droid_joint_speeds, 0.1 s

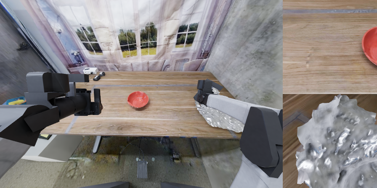R joints -7 120 84 -3 33 29, 524 -393 74, 57 -63 -53, -77 -64 -7, 9. L joints 0 72 72 -41 -1 0, 339 253 237, 76 2 -65, 1 -100 -2, 74. Camera 109 24 575, 69 2 -73, 1 -100 -1

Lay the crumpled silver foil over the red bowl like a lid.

[0.13, -0.15, -0.10, 0.03, -0.09, -0.08, 0.93, 0.00, 0.00, 0.00, 0.00, 0.00, 0.00, 0.00]
